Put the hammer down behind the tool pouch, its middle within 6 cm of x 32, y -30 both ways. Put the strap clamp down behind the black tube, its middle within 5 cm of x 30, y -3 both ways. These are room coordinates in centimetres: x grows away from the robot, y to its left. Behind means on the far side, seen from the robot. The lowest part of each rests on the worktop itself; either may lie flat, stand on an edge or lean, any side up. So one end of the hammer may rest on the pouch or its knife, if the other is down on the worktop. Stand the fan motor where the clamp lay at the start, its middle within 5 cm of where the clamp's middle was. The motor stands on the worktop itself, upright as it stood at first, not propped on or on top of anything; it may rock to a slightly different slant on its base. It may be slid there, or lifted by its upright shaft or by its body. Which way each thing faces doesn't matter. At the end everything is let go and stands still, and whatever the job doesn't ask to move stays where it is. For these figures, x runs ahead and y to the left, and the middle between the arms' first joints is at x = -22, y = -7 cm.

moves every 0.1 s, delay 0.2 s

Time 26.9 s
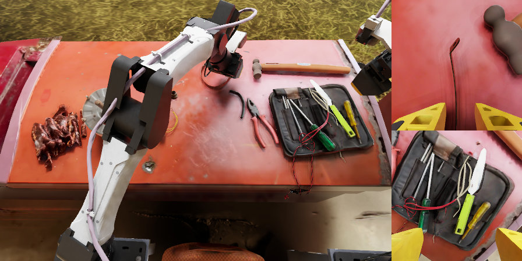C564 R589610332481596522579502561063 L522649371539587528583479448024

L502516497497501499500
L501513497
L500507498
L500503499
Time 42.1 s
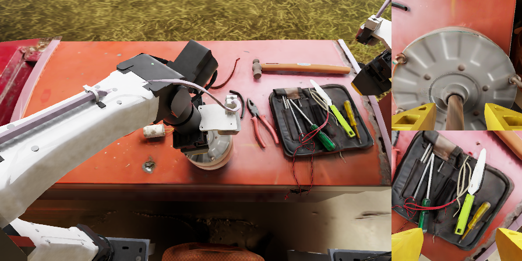C564 R589610332481596522579502561063 L498626306530595507504506400041

L487470498501499503514
L479449500503499500517
L474431507508500496511
L469432509510500494506
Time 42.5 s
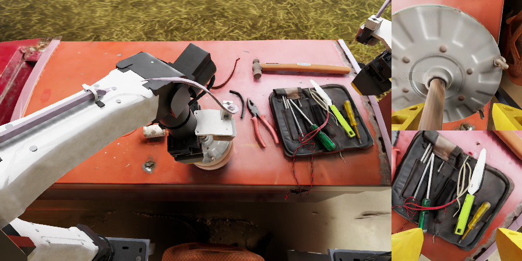C564 R589610332481596522579502561063 L493623302522598500505499400060

L469443507510502494500
L482464506507503495500
L494477505506503495500
L502484505505503495500
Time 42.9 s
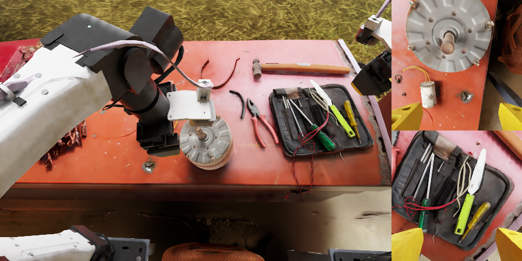C564 R589610332481596522579502561063 L481608302523597505507503400066

L503485504504502496500
L502485504504501496500
L502485504504501496500
L502487503504501496500
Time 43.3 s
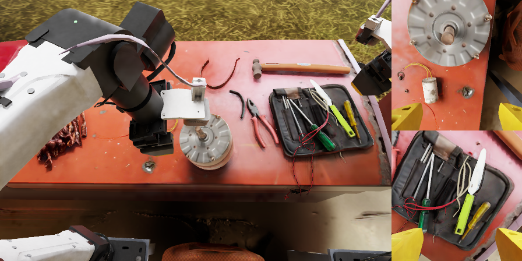C564 R589610332481596522579502561063 L481607303524597505505504400066

L501491502503500497500
L501495501
L501498501
hold
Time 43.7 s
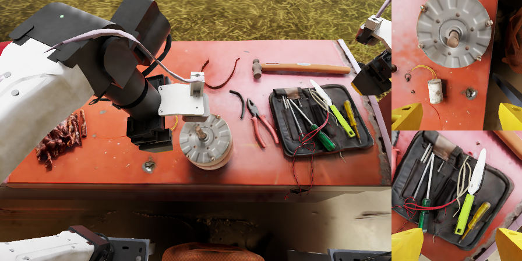C564 R589610332481596522579502561063 L481604303527596508505507400066

hold
hold
hold
hold
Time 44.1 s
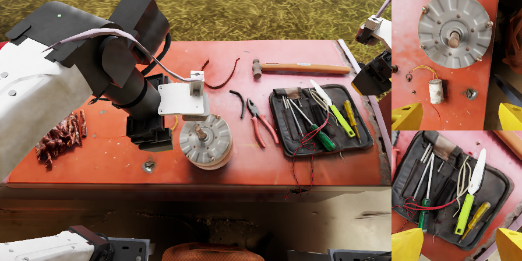C564 R589610332481596522579502561063 L482604303527596508505507400066

hold
hold
hold
hold
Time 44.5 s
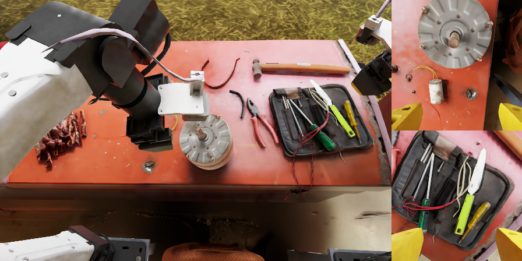C564 R589610332481596522579502561063 L482604303527596508505507400066

hold
hold
hold
hold
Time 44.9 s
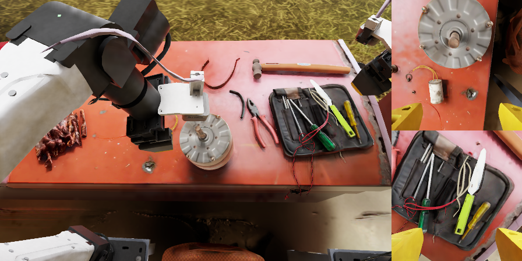C564 R589610332481596522579502561063 L482604303527596508505507400066

done
